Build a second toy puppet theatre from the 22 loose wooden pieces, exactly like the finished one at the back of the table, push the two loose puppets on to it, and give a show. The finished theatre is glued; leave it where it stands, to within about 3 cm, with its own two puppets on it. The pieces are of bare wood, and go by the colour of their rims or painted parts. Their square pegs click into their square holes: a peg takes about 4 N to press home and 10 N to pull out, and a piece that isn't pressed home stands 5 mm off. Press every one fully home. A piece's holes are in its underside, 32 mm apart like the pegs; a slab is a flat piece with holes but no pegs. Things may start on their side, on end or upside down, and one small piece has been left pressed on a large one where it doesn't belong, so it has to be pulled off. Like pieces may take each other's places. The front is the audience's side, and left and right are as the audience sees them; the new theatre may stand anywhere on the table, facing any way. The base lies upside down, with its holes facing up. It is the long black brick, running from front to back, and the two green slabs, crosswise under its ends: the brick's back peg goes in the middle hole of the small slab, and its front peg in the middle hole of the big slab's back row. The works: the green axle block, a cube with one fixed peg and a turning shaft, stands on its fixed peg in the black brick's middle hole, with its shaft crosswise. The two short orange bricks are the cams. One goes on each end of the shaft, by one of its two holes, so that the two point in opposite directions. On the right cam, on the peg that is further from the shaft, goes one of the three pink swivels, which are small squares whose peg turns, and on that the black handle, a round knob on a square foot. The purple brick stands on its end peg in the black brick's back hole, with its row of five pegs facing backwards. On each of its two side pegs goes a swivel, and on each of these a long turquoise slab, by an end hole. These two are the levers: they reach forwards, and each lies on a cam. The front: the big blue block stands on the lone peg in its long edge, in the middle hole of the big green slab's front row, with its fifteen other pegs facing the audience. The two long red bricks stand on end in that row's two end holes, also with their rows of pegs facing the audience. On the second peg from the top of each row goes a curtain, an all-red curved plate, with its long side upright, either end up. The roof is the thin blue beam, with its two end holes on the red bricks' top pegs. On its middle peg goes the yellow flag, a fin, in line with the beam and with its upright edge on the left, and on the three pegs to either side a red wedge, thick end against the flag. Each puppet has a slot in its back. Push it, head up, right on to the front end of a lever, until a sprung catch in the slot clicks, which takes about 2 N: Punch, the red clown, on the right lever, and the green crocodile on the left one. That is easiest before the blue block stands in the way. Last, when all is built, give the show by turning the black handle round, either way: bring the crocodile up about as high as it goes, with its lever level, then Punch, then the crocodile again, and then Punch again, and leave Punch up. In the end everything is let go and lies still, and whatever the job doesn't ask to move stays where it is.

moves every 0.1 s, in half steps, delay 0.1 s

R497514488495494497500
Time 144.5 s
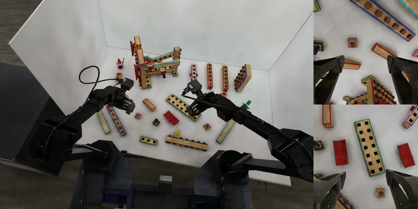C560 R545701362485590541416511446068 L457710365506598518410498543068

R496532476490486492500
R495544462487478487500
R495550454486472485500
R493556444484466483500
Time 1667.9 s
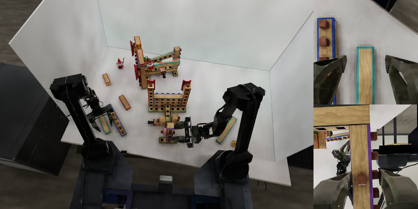C560 R515716333403524501502503600043 L429742350525586456412500452061

R504506493 L505510495
R504506493 L505510495
R504506493 L506510492
R504506493 L505510495
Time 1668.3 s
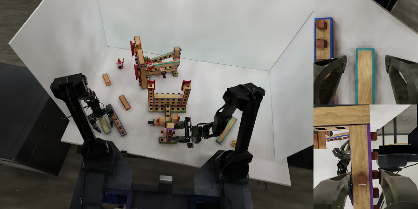C560 R515716333403524501502503600043 L429744349525586456413501451061

R504506493 L505510495
R504506493 L505510495
R505506495 L503508497
R504506493 L505506497
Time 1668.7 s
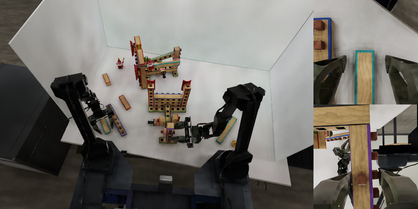C560 R515716333403524501502503600043 L429746348525586456413501451061

R504506493 L505508497
R504506493 L505510495
R505506495 L505508497
R504506493 L506504499
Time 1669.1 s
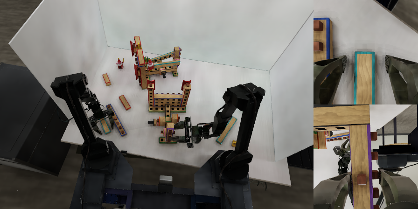C560 R515716333403524501502503600043 L430747347525586456413501451061

R504504493 L506502499500506498500
R504506493 L504500499
R504506493
R504506493
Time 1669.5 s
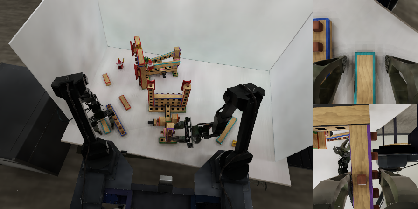C560 R515716333403524501502503600043 L430747347525586456413501451061

R504506493
R504504493 L504500501
R504506493
R504506491
R504506491
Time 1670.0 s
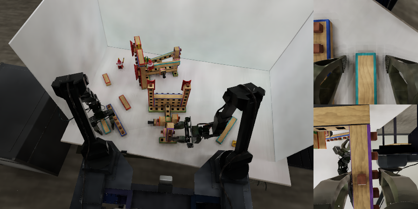C560 R515716333403524501502503600043 L430747347525586456412501453061

R504506493
R504506493
R504506493
R504506493
R504504493
R504506493
R505506495
R504506493
R504506491
R504506493
R504506491
R504506493
R505506495
R504506493
R504506491
R504506491 L500500500500500500460
R505506495 L498502499500500500460
R505506495 L500500500500500500460
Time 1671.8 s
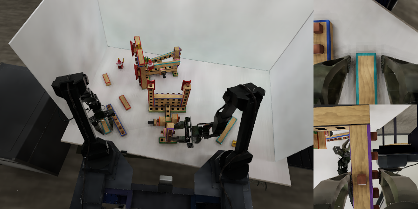C560 R515716333403524501502503600043 L430747347525586456412501453039

R504506493 L500500502500500500470
R504506493 L500500500500500500470
R504506493 L499500502502500501470
R504506493
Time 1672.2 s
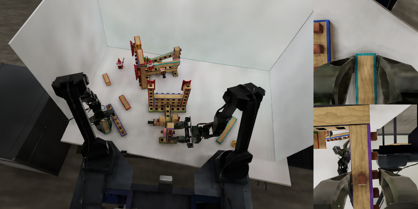C560 R515716333403524501502503600043 L430747347525586456412501453031

R504506493
R505506495
R504506493
R504504493
R504506493
R504506493
R504506493
R504506493
R504506493
R504506493
R504506491
R504506493
R504506493
R504506493
R504506493
R504506493
R504506493
R504506493
R504506491
R504504493
R505506495
R504506491
R504506493
R503504493
R504506493 L500482500
R504506493 L499464504
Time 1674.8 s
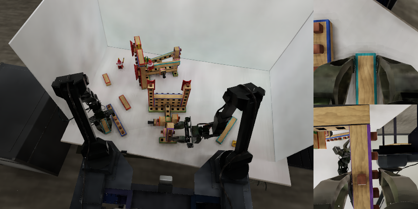C560 R515716333403524501502503600043 L430747347524587456411501453031

R505506495 L499432504
R504506493 L497410503
R504506491 L518408500498506490490
R504506493 L538420497497514480490
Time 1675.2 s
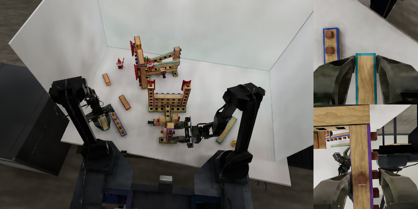C560 R515716333403524501502503600043 L431736348525586456411502454031

R504506493 L543450500498516476490
R503506495 L539476501497514478490
R504506493 L533492499495510481490
R504506493 L530496497495512481490
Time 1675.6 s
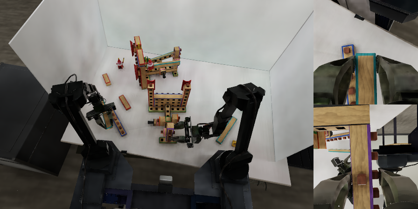C560 R515716333403524501502503600043 L438727346532582452408513462031

R504506493 L522500497497508486490
R504506493 L522500499497508486490
R505506495 L526498498496508482490
R504506493 L530498497497512480490
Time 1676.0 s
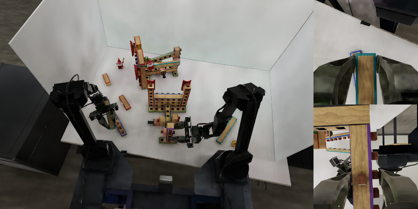C560 R515716333403524501502503600043 L442727345536578449408521467031

R504506493 L532496497495512481490
R504506493 L534498496495510481490
R505506495 L532496497497510478490
R504506493 L534496496497510478490
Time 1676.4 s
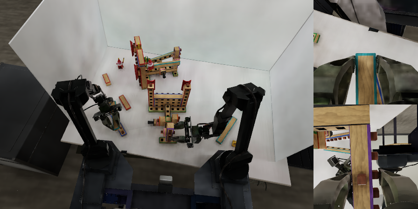C560 R515716333403524501502503600043 L448726343541572445409531473031

R504506493 L532496497497510478490
R504506493 L534496496497508478490
R504506493 L534496494497508478490
R504506493 L534496494499508478490
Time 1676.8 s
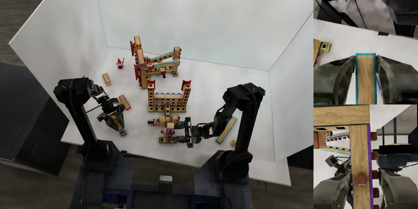C560 R515716333403524501502503600043 L454725342547566442412543478031

R504506493 L532494495499510478490
R504506491 L533494490497510478490
R504506491 L533494492496508476490
R504506493 L533494492496508476490
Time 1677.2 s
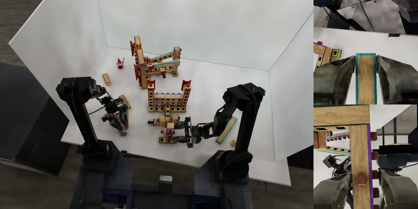C560 R515716333403524501502503600043 L460724341551560439417553483031

R504506493 L531494493496506476490
R504506493 L533494492496506476490
R504506493 L533492492498506476490
R504506491 L535492492498506476490
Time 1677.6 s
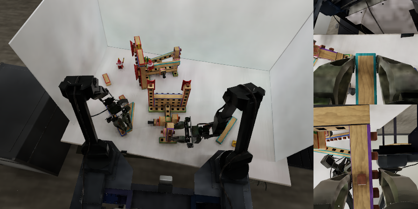C560 R515716333403524501502503600043 L465723340557553437425564486031

R505504495 L531492493499506478490
R504506491 L530492489498506476490
R504506493 L533490490498504474490
R504506491 L535490490498504474490
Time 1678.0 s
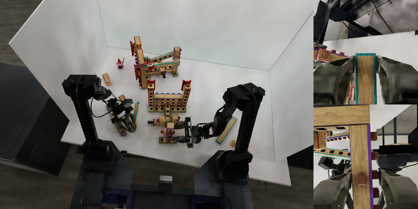C560 R515716333403524501502503600043 L471722339561546435433574490031

R504506493 L530492489497504478490
R504506493 L530492489498504476490
R504506493 L531490491500504473490
R504506493 L532488488500504473490
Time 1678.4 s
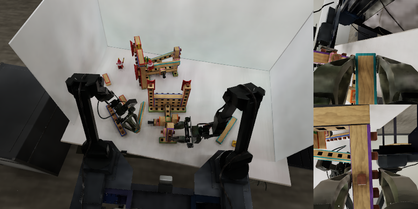C560 R515716333403524501502503600043 L477720338565538434444583493031

R504506491 L528490489499502478490
R504504493 L529490491498502476490
R504506493 L531490491500502473490
R505506495 L533488490500500473490
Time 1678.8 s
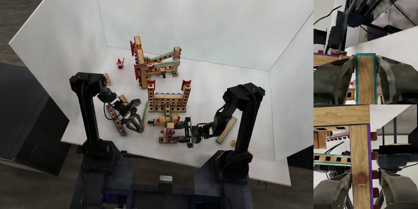C560 R515716333403524501502503600043 L482719337568530434456590495031

R505506495 L527490492499500478490
R504506493 L525492494499498480490
R504506493 L525492494499498480490
R504506493 L523490493499498480490
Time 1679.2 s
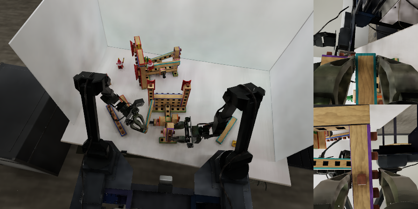C560 R515716333403524501502503600043 L487717337572523434468595498031

R504506493 L521492495500498482490
R505506495 L519492495500500482490
R504506493 L516494496501500485490
R504506493 L514496497500500490490
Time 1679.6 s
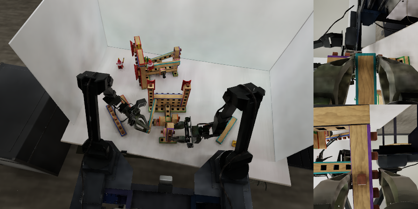C560 R515716333403524501502503600043 L491716336574517435477597499031

R505506495 L514498499499498494490
R504506493 L514496499
R505506495 L514498499
R505506495 L512498497
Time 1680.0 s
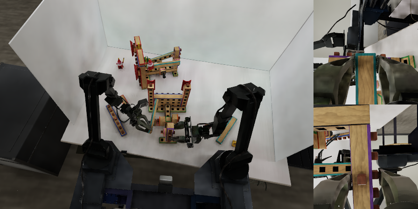C560 R515716333403524501502503600043 L493715336574515435479598499031

R505506495 L512498499
R504508493 L512500499499500496490
R504506491 L513500501
R504506493 L511500504
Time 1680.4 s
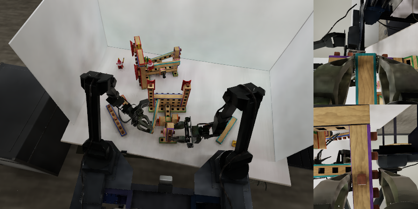C560 R515716333403524501502503600043 L495715335574514435480598499031

R504506493 L511500504501498496490
R504506491 L514500505
R504506493 L514500505
R504506493 L514500505501500494490
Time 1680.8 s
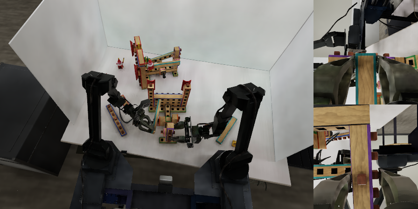C560 R515716333403524501502503600043 L497715335575514435481598499031

R504506493 L510502506
R505506495 L505500505
R505506495
R504506491 L501498506
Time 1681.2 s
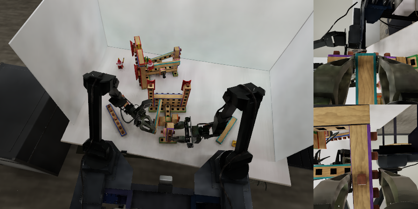C560 R515716333403524501502503600043 L498715335575513435481598499031

R504506491 L501498506
R504508493 L501500504
R504506493 L501500506
R504504493 L501500504
R504506493 L503500505
R504506493 L501500504
R504508491 L501498506
R504506493
R504506493 L501500504
R504506493 L501498504
R504506493 L501500506
R504506493 L501500506
R504506493 L501500506
R505506495 L501498506
R503504493 L501500504
R504506493 L501500504
R504506493 L501498506
R504506491 L501498504
R504506493 L501500506
R504506493 L501500504
R504506493 L501500504
R504506493 L501500504
R504506493 L504500501
R504506493 L509500502501502496490
R504506493 L510500500
R504504493 L510500500503502495490
R504506493 L510500500503500495490
